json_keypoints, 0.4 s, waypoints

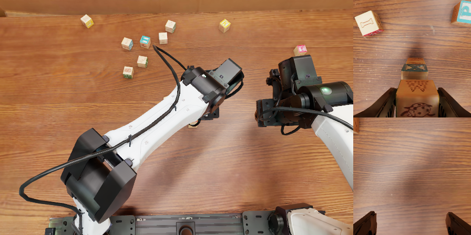R 283 -226 154, 24 -1 -97, 1 -100 1, 63. L 315 -29 125, 24 2 -97, 0 -100 -2, 30. Camera 66 34 790, 32 -1 -95, -3 -100 0
{"right": {"points": [254.3, -225.1, 270.2, 282.3, -184.3, 153.3, 283.1, -267.3, 153.9]}, "left": {"points": [286.3, -31.4, 241.8, 315.0, -54.5, 124.9, 315.0, -4.4, 125.7]}}

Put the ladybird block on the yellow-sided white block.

{"right": {"points": [254.1, -224.9, 270.4, 282.1, -183.5, 153.5, 283.0, -267.6, 154.1]}, "left": {"points": [289.0, -30.1, 229.1, 318.3, -48.4, 112.6, 318.3, -9.4, 113.0]}}
